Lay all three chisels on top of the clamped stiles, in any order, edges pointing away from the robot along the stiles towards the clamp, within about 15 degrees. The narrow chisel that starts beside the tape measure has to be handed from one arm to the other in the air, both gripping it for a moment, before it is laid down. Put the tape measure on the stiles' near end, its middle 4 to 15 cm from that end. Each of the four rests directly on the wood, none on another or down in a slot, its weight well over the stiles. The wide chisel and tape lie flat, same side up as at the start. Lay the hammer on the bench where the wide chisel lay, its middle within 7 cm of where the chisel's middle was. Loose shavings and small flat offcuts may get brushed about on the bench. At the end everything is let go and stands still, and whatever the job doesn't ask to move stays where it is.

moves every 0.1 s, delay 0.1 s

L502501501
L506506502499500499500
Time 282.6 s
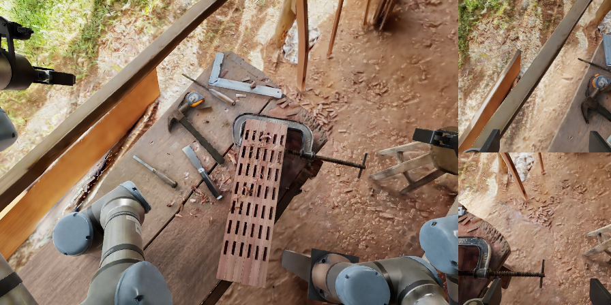C574 R619654305508589545598501482087 L392652342509589546599499484087

L513512505497499497500
L522522508495499495500
L533531510492498493500
L544540512490497492500
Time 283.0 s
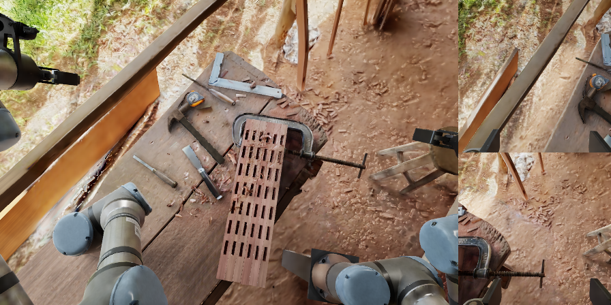C574 R619654305508589545598501482087 L396655343511589543599495485087

L556548511488497491500
L567556509486496491500
L577563505484496492500
L586570498483495493500
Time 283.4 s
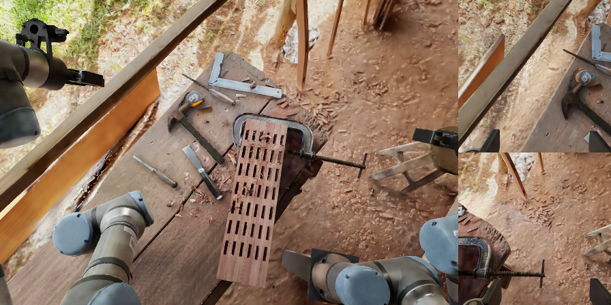C574 R619654305508589545598501482087 L410667345517593534598487488087

L594575490482494495500
L599579480481494498500
L602581470482494500500
L578562473486495501500
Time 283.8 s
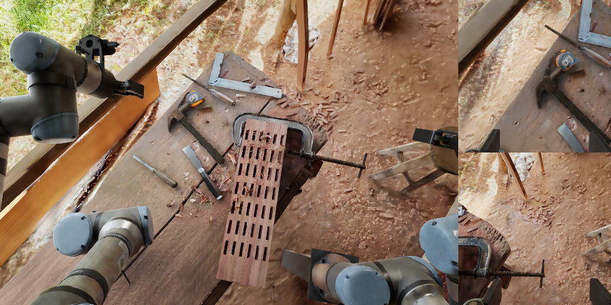C574 R619654305508589545598501482087 L432685342519596520598482496087

L577563464487495503500
L576563456488495504500
L579568445488494506500
L579571436489494507500
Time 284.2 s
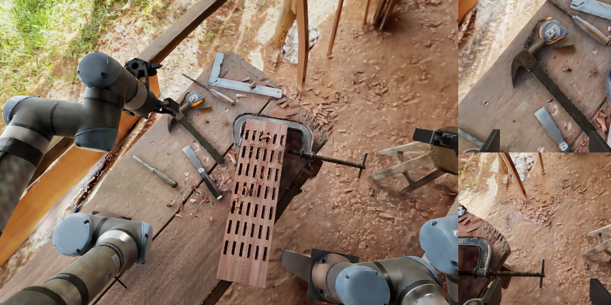C574 R619654305508589545598501482087 L451701333515598510599484502087

L574570430490494509500
L565567427492495509500
L555561428493495509500
L545554432495496509500
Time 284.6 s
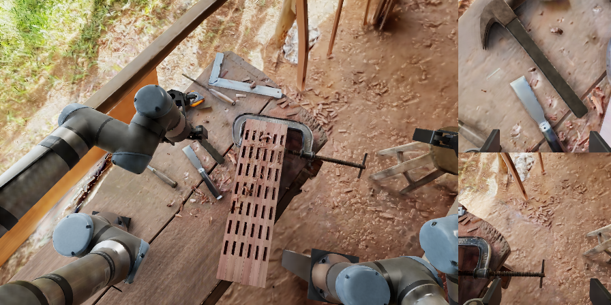C574 R619654305508589545598501482087 L470719313507600502599493508087

L535546439497496508500
L526536450498497507500
L517526463499498505500
L510517476499499503500
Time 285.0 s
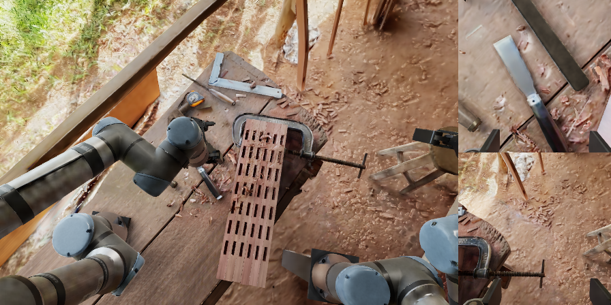C574 R619654305508589545598501482087 L476728302501600500599499511087

L506510486
L503505493
L501503497
L500502498
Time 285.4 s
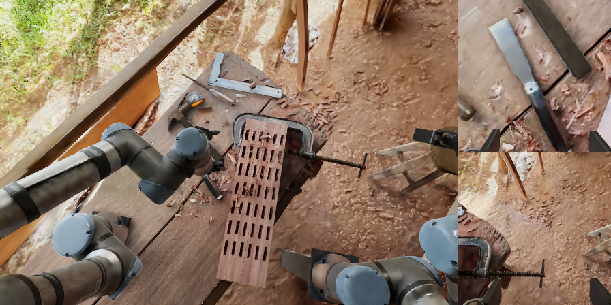C574 R619654305508589545598501482087 L478730298500600500599500511087

L500501499
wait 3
L500504500500496500462
L500508500500493500462
L501512500500489500462
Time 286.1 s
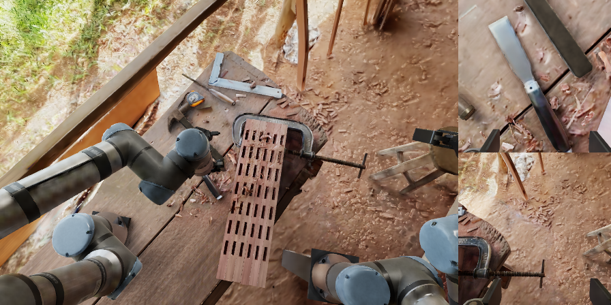C574 R619654305508589545598501482087 L478731298500600499599500513079

L501514500500487500490
L501513500500488500478
L501513499500488500494
L501514499500487500500
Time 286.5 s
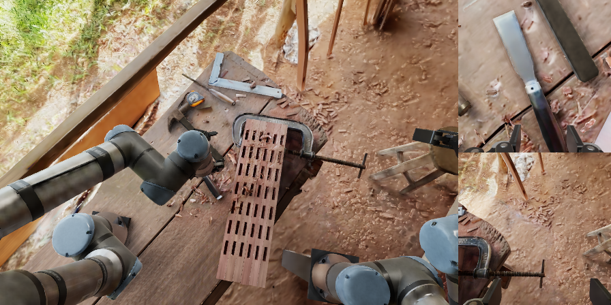C574 R619654305508589545598501482087 L478734298500600500597500522049

L501515499500487500500
L501515499500486500500
L500513500500488500500
L500514500500488500500
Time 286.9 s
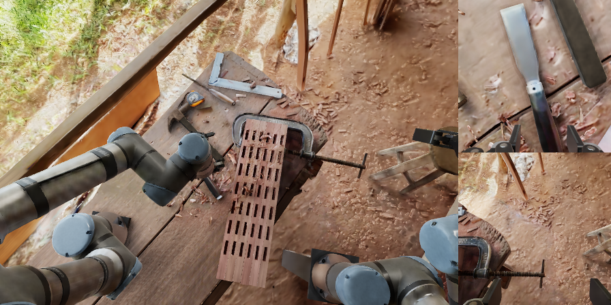C574 R619654305508589545598501482087 L478737298500600500594500533049

L500514500500487500500
L501515499500486500500
L501516499500486500500
L501513499500488500500
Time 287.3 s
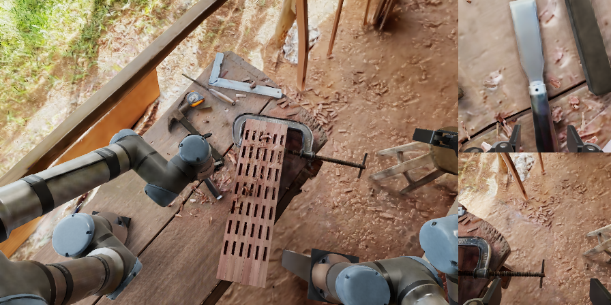C574 R619654305508589545598501482087 L478741298500600500590500543049

L501513499500489500500
L501513500500491500500
L501513500500492500500
L500513500500492500500
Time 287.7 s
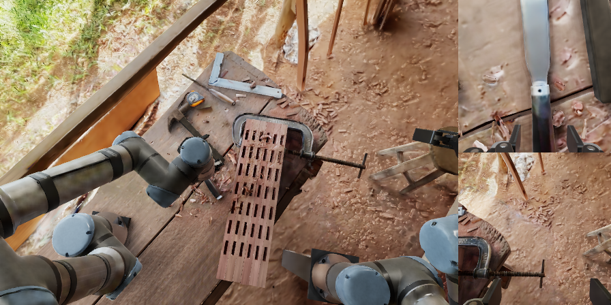C574 R619654305508589545598501482087 L478745297500600500586500552049

L500512500500493500500
L500511500500494500500
L500509500500496500500
L500507500
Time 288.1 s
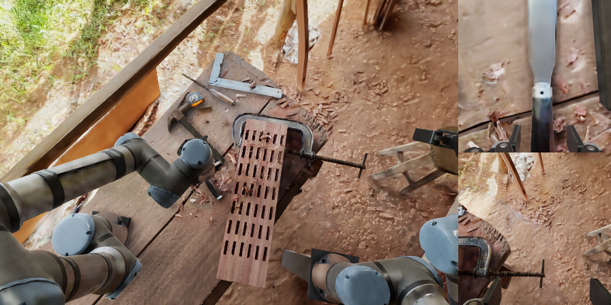C574 R619654305508589545598501482087 L478747297500600500583500556049

L500506500
L500505500
L500504500
L500504500
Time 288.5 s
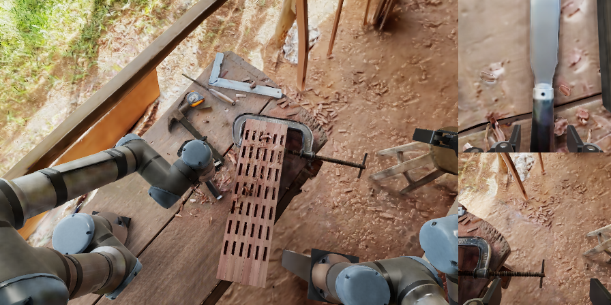C574 R619654305508589545598501482087 L478749297500600500582500557049

L500504500
L500505500
L500505500
L500505500
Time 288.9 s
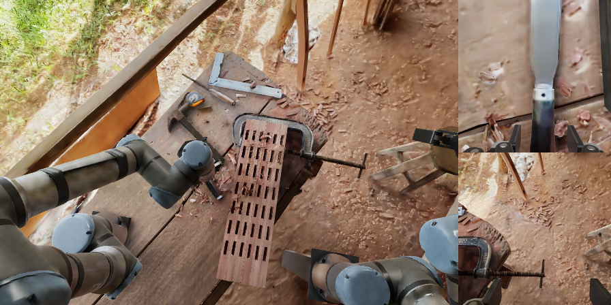C574 R619654305508589545598501482087 L478750297500600500582500557050

L500504501
L500504501
L500504501
L500504500
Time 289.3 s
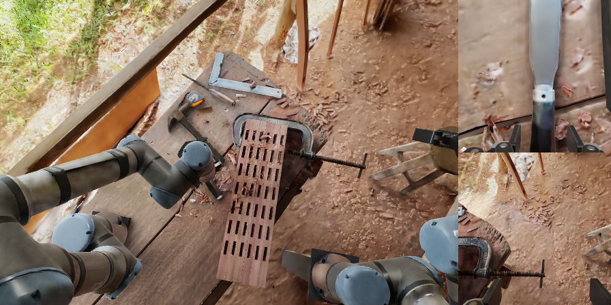C574 R619654305508589545598501482087 L478751297500600500582500557050

L500504500
L500504500
L500504500
L500504500
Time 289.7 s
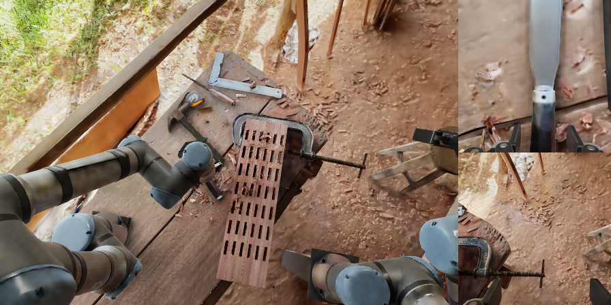C574 R619654305508589545598501482087 L478752297500600500582500557050

L500504500
L500504501
L500503501
L500502501
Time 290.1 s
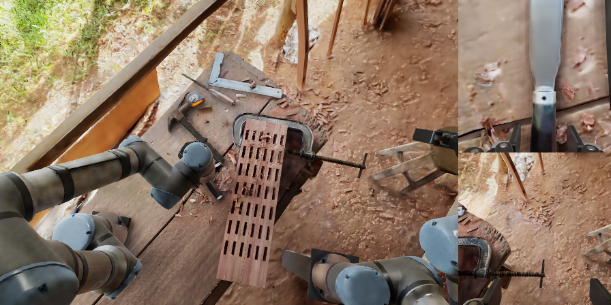C574 R619654305508589545598501482087 L478753297500600500582500557050

L500501500
L500500500
hold
hold
L500499500500500500460
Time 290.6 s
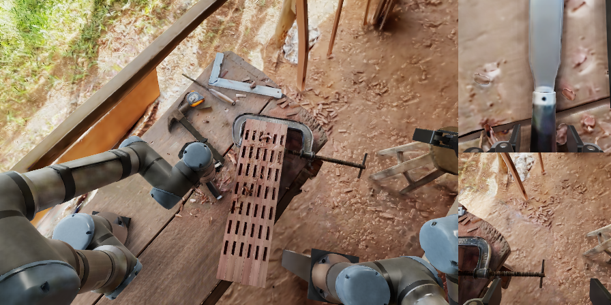C574 R619654305508589545598501482087 L478753297500600500582500557050

L500499500500500500460
L500499500500500500460
hold
L500499500500500500466
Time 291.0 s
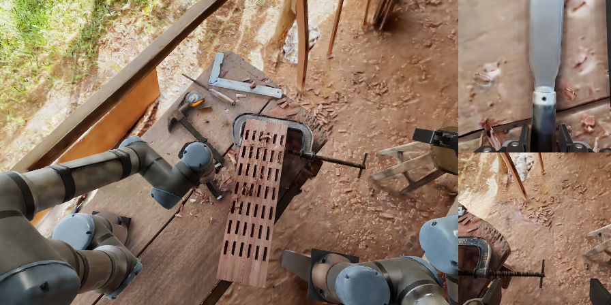C574 R619654305508589545598501482087 L478753297500600499582500557027

L501499501500500500473
L501494501501500500473
L501489501501500500473
L501465501
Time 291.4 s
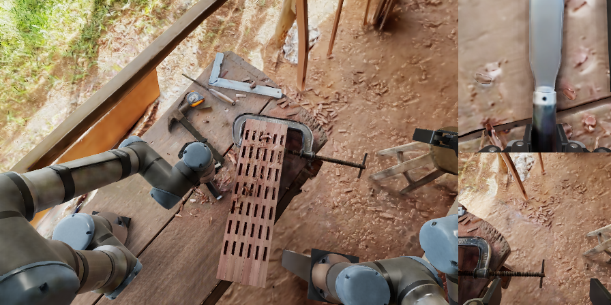C574 R619654305508589545598501482087 L478752297500600500582500557027

L501443501
L510435495500506500490
L519434490500512500490
L527439484500517500490
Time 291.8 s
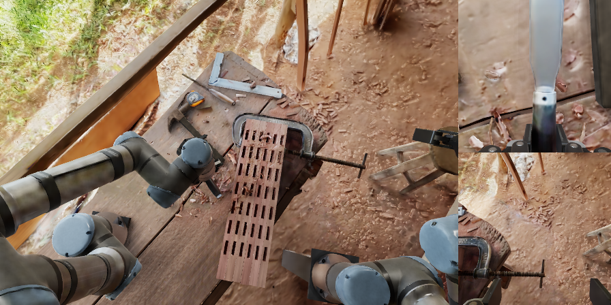C574 R619654305508589545598501482087 L479740297500600500584500555027

L533443481500521500490
L536445479500523500490
L537446479500524500490
L529460484500519500490
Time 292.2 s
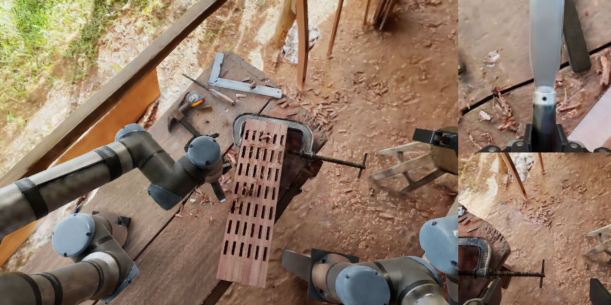C574 R619654305508589545598501482087 L487726292500600500592500539027

L520473489500513500490
L511485493500507500490
L506492497500504500490
L503496498
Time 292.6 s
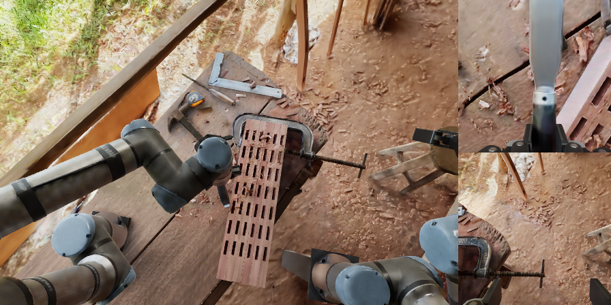C574 R619654305508589545598501482087 L492720289499600500596501529027

L502498499
hold
hold
hold
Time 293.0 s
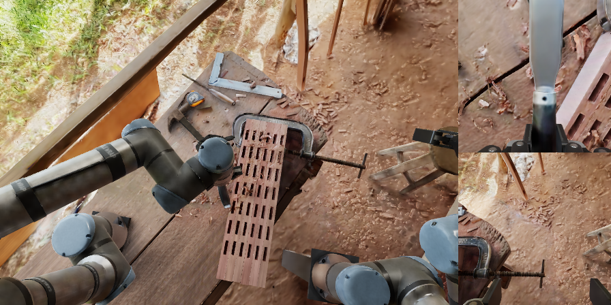C574 R619654305508589545598501482087 L492719289500600500596500528027

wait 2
L512502497500503500490
L542506487500514500490
L581514469500526500490
L614524447500538500490
L598522451500533500490
L601529439500534500490
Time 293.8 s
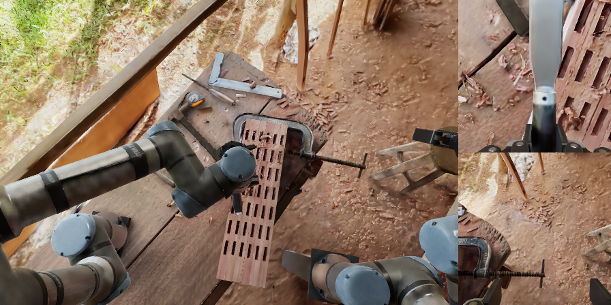C574 R619654305508589545598501482087 L512722281500600500600500506027

L582527443500528500490
L559521456500520500490
L538515470500513500490
L520509483500507500490
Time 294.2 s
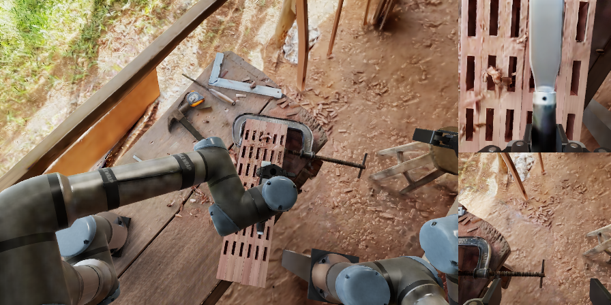C574 R619654305508589545598501482087 L530728267500600500599500484027

L510505491500504500490
L504502496
L502501498
hold
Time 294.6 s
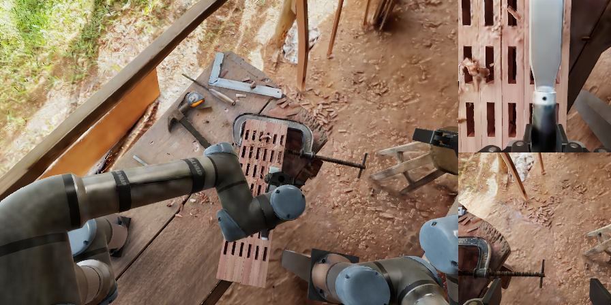C574 R619654305508589545598501482087 L531729266500600500598500482027

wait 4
L499502501
L499504501
L500505501
L499507501
L499507500
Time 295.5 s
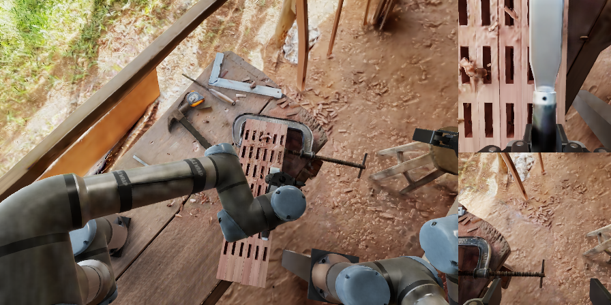C574 R619654305508589545598501482087 L532730266500600500598500481027

L499507500
L499506500
L499506500
L499506500
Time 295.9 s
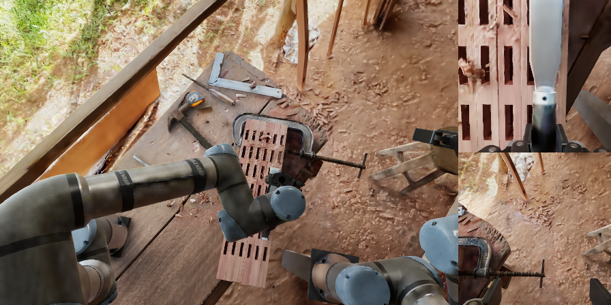C574 R619654305508589545598501482087 L532731266500600500598500481027

L499505500500499500490
L499505500
L499505500
L499506500
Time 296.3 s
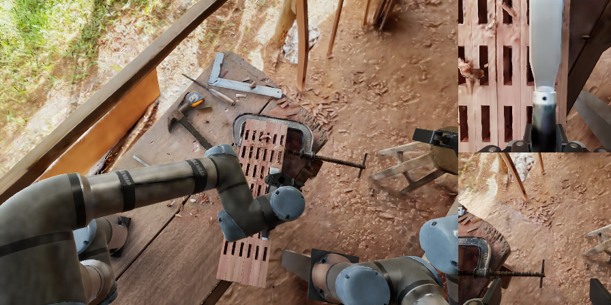C574 R619654305508589545598501482087 L532732266500600500598500482027

L499506500
L499506500
L499506500
L499505500
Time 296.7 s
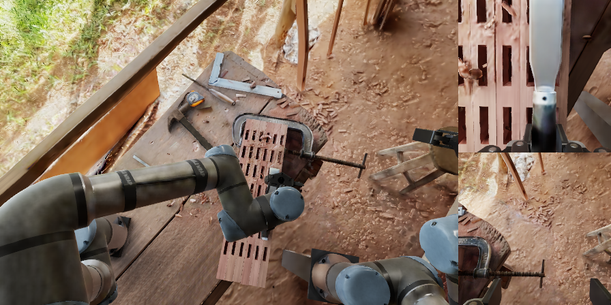C574 R619654305508589545598501482087 L532733266500600500598500482027

L499504500
L499503500
L499502500
L499502500
